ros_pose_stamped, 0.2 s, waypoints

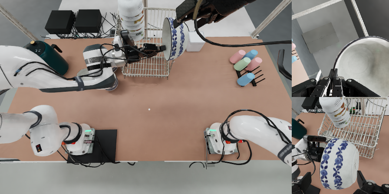R 282 -105 680, 38 41 -83, 32 -90 -30, 89. L 338 -57 528, 8 -98 17, -40 13 91, 4. Camera -55 18 936, 36 1 -93, -1 -100 -2
right_pose: {position: {x: 0.2824, y: -0.1048, z: 0.6802}, orientation: {x: -0.948, y: -0.124, z: -0.225, w: 0.186}}
right_gripper: {position: 0.0886}
left_pose: {position: {x: 0.3381, y: -0.0569, z: 0.5282}, orientation: {x: 0.636, y: -0.102, z: 0.180, w: 0.744}}
left_gripper: {position: 0.0044}

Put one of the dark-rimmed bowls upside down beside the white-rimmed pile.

right_gripper: {position: 0.0893}
left_pose: {position: {x: 0.3490, y: -0.0715, z: 0.5320}, orientation: {x: 0.629, y: -0.102, z: 0.187, w: 0.747}}
left_gripper: {position: 0.0000}
